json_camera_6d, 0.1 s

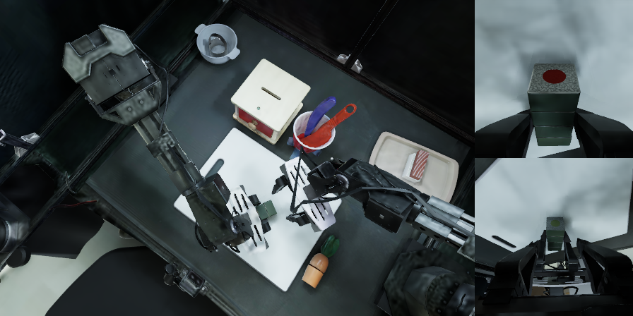R 106 108 603, -32 36 88, 43 88 -21, 58. L 60 139 659, 36 5 93, -39 -90 20, 35. Camera 703, -2 -24 -97
{"right": {"position": [0.106, 0.108, 0.603], "rotation": [0.844, -0.313, 0.436, 0.433, 0.877, -0.209], "gripper": 0.058}, "left": {"position": [0.060, 0.139, 0.659], "rotation": [-0.847, 0.439, 0.301, -0.394, -0.897, 0.200], "gripper": 0.035}}

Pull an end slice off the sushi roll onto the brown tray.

{"right": {"position": [0.099, 0.111, 0.607], "rotation": [0.847, -0.304, 0.436, 0.427, 0.878, -0.216], "gripper": 0.058}, "left": {"position": [0.065, 0.137, 0.653], "rotation": [-0.839, 0.455, 0.297, -0.407, -0.888, 0.212], "gripper": 0.000}}
